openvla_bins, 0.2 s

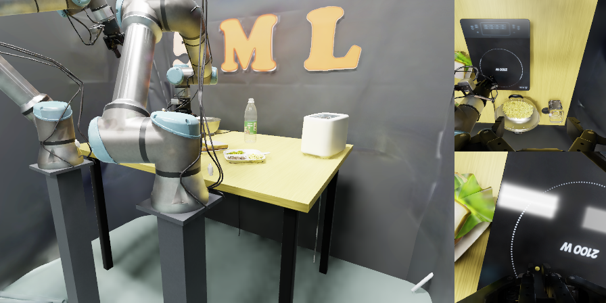R -219 -106 1360, 0 97 26, -95 -8 31, 15. L -480 -448 1259, 28 74 61, -84 -11 52, 88. Camera 311, 0 -97 -25

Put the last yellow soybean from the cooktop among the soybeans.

128 128 128 128 128 128 42 128 128 128 128 128 128 255
